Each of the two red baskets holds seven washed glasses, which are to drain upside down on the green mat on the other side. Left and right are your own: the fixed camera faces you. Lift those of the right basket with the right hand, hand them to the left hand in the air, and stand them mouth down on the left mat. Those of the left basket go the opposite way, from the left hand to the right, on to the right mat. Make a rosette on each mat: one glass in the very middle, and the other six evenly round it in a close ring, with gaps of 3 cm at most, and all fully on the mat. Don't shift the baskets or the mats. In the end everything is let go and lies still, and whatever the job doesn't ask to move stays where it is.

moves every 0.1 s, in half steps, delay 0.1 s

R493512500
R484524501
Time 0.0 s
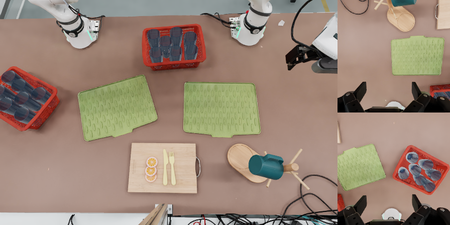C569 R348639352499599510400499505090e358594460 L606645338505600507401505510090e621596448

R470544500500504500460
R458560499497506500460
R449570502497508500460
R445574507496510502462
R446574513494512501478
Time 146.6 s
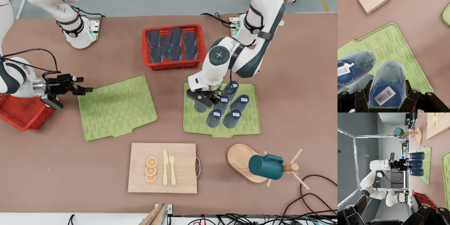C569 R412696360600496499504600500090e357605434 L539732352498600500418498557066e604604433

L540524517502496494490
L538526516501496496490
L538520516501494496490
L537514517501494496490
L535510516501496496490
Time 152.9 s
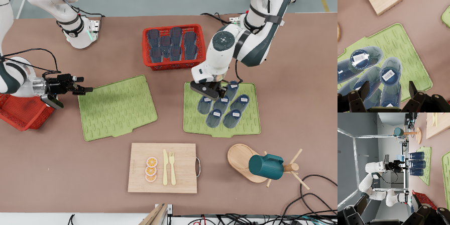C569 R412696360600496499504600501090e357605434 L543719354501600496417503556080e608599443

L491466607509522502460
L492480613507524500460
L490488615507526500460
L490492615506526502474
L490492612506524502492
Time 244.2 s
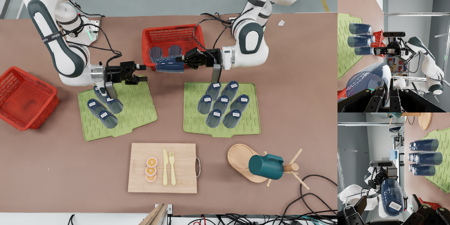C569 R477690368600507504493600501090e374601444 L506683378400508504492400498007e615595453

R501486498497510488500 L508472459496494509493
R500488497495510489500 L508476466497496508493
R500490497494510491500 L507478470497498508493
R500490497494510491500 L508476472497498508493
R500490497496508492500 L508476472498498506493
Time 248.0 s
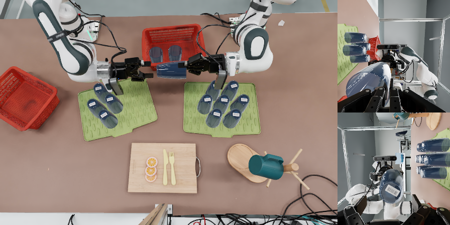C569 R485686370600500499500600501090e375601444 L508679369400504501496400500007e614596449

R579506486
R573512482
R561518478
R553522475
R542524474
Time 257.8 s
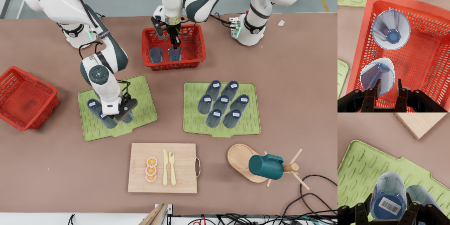C569 R436741344499600500430499429067e388612433 L506729433502600498466502594036e601596459

R501506498 L487556508
R501504498 L488540509
L488528509
L488520509
L488518509
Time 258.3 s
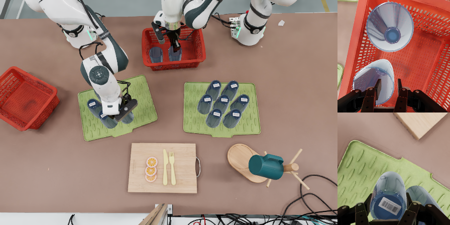C569 R437741344499600500430499429067e388612433 L505734433502600500466501594036e598598455

R500500500497500500514 L488518509
R500498500497500500514 L491518508
R500490500497500500514 L495514506500498503464
R499480502498500499511 L498510503500500500464
R499466504 L500504500500500500465
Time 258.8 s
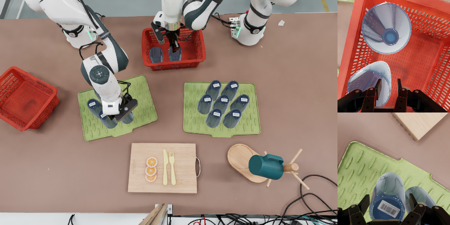C569 R437741343499600498430498429080e388612433 L504737435500600500465500594026e597599454

R498452506 L498498499500500500483
R498432506 L500498500500500500493
R496418509 L500498500500500500493
R496404512 L502484501500500500494
R498396513 L502468501
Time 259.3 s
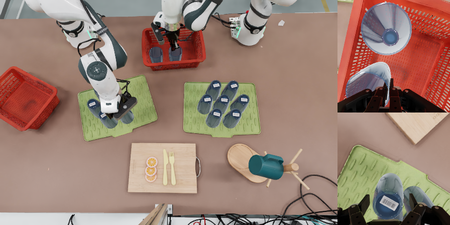C569 R437735342500600497430498429080e386609435 L504737434500600500466500594007e597599453

R504398518 L502442501
R510404520 L502416501
R513420522506504495510 L506390499
R516434522510506490510 L510374497
R516450522511506488509 L512380497
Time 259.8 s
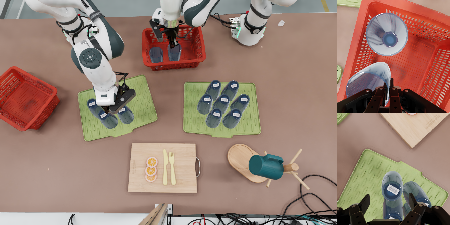C569 R439719344502600497429499430089e382605441 L502728435500600501464499593007e600597458

R518458523513508482500 L514382498
R521462523514508478500 L514384501
R518464523515506476500 L513390502
R519462524517504473500 L511388498
R520462527516504472500 L512386494
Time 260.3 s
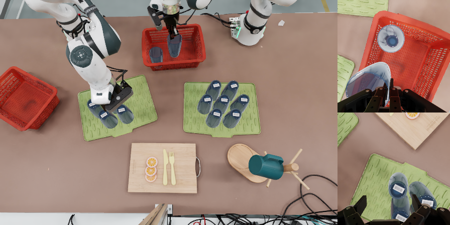C569 R442715345511599500425508435090e381604442 L503711434500600499464501593007e607594467

R520462527515504473500 L512396491
R523462529516504472500 L513404475506500505494
R527460535516504467500 L513414462510498510494
R529460538517506463500 L514430453517490520494
R529458538517506463500 L514444453523486529494
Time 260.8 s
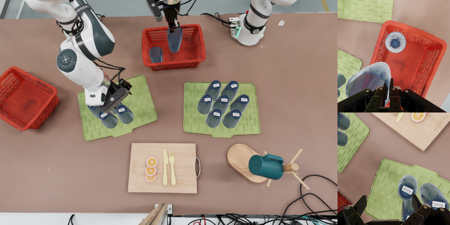C569 R446711346526596506423525441090e379603442 L503696430497600500461498592007e612594472

R528460540517508463500 L515456456527482535494
R529460541517508460500 L515466456524480538494
R532460541517508460500 L514474458522478541494
R532460541514506461500 L514476461522478541494
R532460541514506461500 L514476461522478541494
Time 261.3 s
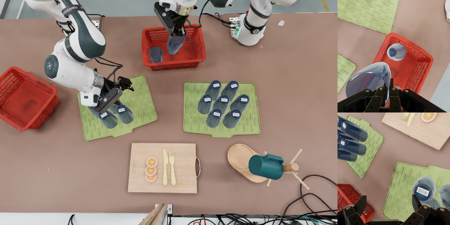C569 R451708349546588512426546451090e376602443 L503691420476596516450473583007e616593473

R535458540514506461500 L514474461520478540494
R535458540514508461500 L511472458519476541494
R534456538512508459500 L510472460519476541494
R534456538512508459500 L510470460521476543494
R533454536511508458500 L508470462521476543494
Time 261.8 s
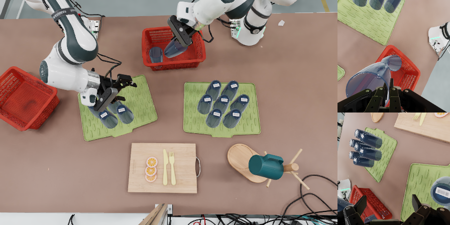C569 R456705353564575515433564462090e375601444 L504690411451583525446448567007e618593472

R534452535511510458500 L508468459520476544494
R532452534511510458500 L506468458518476543494
R534450532511510458500 L505468456518476543494
R532450531508510459500 L502470457521476543494
R533448529508510459500 L500470456522476544494
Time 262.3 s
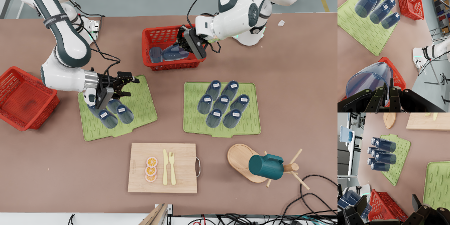C569 R462702357580559515446580474090e374601444 L506688402428565525450427547007e620593470

R532448528508512459500 L499470454522476544494
R533446526508512459500 L497472450521476545494
R531446525506512458500 L495472449521476545494
R531446525506512458500 L496472448521476545494
R531446522506514458500 L497470446521476545494
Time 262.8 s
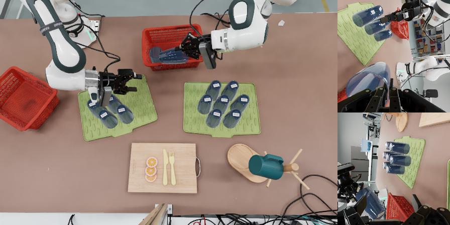C569 R468699361591540512462591486090e373601444 L506686394411542519463410525007e620593465

R530448520506514458500 L499468444520474547494
R530448517506516458500 L500468443520474547494
R529448514506516458500 L502466437518474546494
R529450511505516459500 L504466431518474543494
R519458504501512468500 L501468444508480533494
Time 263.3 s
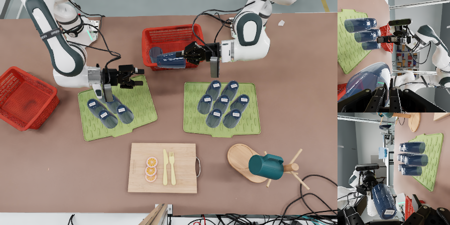C569 R473695366598519506481598497090e373601444 L507684385402517508483401503007e617594458

R517462500497510473500 L503470445501488523494
R518462496498510476500 L501468448495492516494
R519462494498510476500 L500462446495494514494
R518464496497510478500 L497462446493494512494
R515468493494508481500 L496466455495496514494
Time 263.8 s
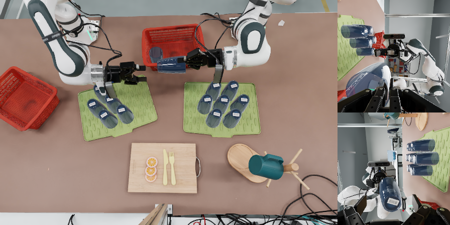C569 R477692369600509503491600503090e374601444 L508683377400509503491400498007e615595453

R513470492495508484500 L497468460496496512494
R513470489493506485500 L497470463497498510494
R513468489493506485500 L497470463496498509494
R514468491492506487500 L497468463496498509494
R514468491492506487500 L498468466496500509494
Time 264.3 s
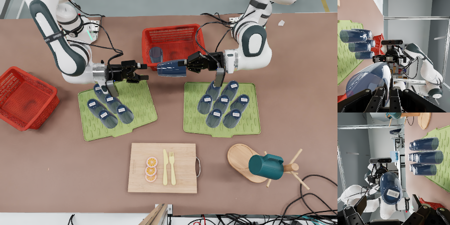C569 R478691370600506502494600504090e374601444 L508682373400508501492400498007e614596451

R510470490492506487500 L497470473496500509494
R508472489492506487500 L498474479498500509494
R507472488491506488500 L499474484497500508494
R505474486491506488500 L499474487497500508494
R505474486491506488500 L499472487497500508494
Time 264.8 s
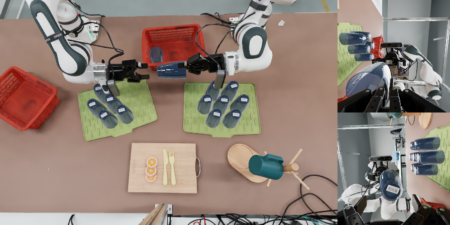C569 R479690370600505501495600504090e374601444 L508682371400507501493400499007e614596450

R504478491494504491500 L499472487497500508494
R502486494496504495500 L498476489498500506494
R500494497 L498486493
L497494498
hold
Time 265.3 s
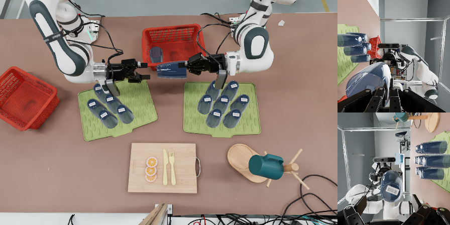C569 R480687369600500499500600501090e374601444 L508679369400505501495400500007e614596450

hold
hold
hold
hold
hold
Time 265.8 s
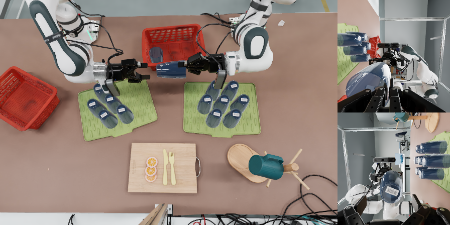C569 R480687369600500499500600501090e374601444 L508679369400504501496400500007e614596449

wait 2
R513500502
R526500502500500497500
R548504503
R566508501499500494500
R575512496
R583516489
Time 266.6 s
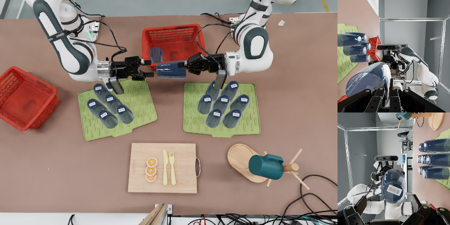C569 R485686371600497498503600501090e376601445 L508679369400504501496400500007e614596449

R577518482
R571516478
R558516475
R548514475
R535514476
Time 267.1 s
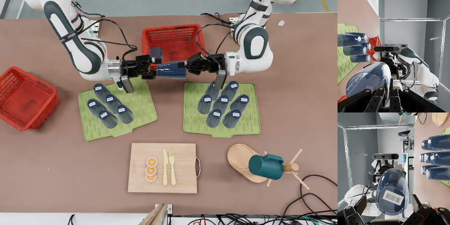C569 R495686372600496499504600501090e379603442 L508679369400504501496400500007e614596449

R527514477
R520514480
R519514481
R516512485500500500460
R511508488500500500460
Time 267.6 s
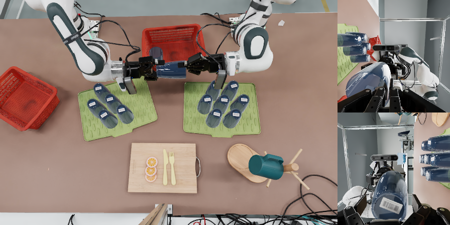C569 R498687371600497498503600501090e381604441 L508679369400504501496400500007e614596449

R504506491500500500460
R499502494500500500460
R496500499500500500460 L498498503
R496498499500500500460 L498496503
R496498499500500500460 L498496503
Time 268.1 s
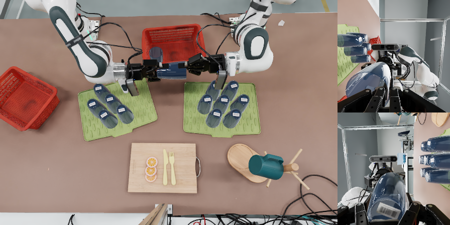C569 R500688369600497498503600501068e381606439 L508679368400505500495400499007e614596449

R496498499 L498496503
R496498499 L498496503
R496498499 L498496503
R494498501 L499496504
R494498501 L499496504499502502530
R494500501 L502498504499502502530
R482500501 L515496503499502502529
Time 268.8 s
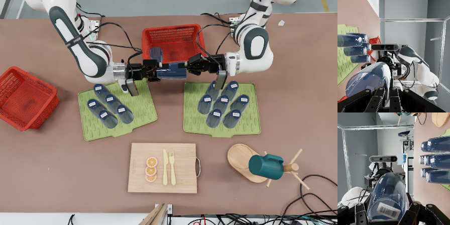C569 R500688369600497498503600501068e381606438 L508679369400504501496400500013e614596449

R472500504 L533502499500500500516
R452500512 L559508501
R435500522 L584510504
R417502529 L578522532494506488500
R405500532 L562530558489510482500
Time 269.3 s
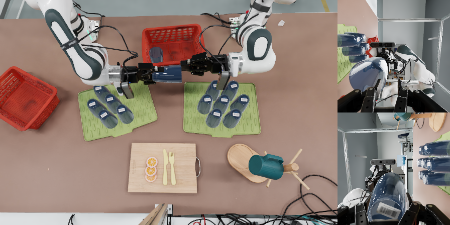C569 R493690366600497497503600501068e379606438 L512678368400503501497400500036e615596449

R404498539495490511490 L530532574480518473500
R410496545489486522490 L508534578475522467500
R423492548484482533490 L495538571470524460500
R434490546483480540490 L488538563468524459500
R441492543484480543490 L486538557466524458500
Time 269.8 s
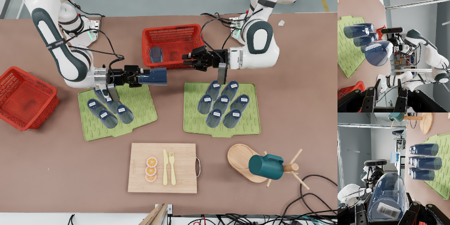C569 R477695367600508502492600495068e374603441 L513683380403518514483402511036e617595455

R444494543485482544490 L485536551468526459500
R442500542485482544490 L486534547469526458500
R442504542484482545490 L485534544471524459500
R440508541484482545490 L485534541471524459500
R442508539484482545490 L486534539470524460500
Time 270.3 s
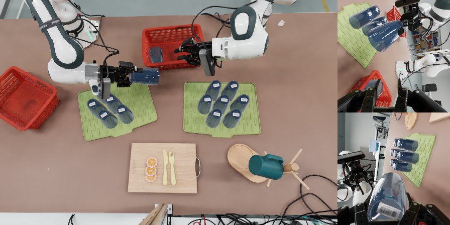C569 R467698370592537512466592480068e371598449 L506689391414544525466413534036e616594460

R443508540485484544490 L486532539470524460500
R444508539485484544490 L486532537468522459500
R446508540484484545490 L485530534468522459500
R448508541484484545490 L485528534468522462500
R448508541484484545490 L485528531468524462500
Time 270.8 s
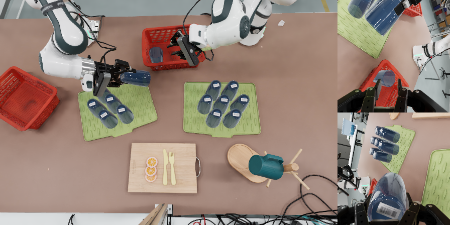C569 R456702372576563516445576465068e369596455 L500694401432568529454431556036e614594462

R446510543484484545490 L484530528468524462500
R448512541484484545490 L481532526470524463500
R448514541481484546490 L475534524469524465500
R450516538481484546490 L472538522470524466500
R450520538481484546490 L467542521472524464500
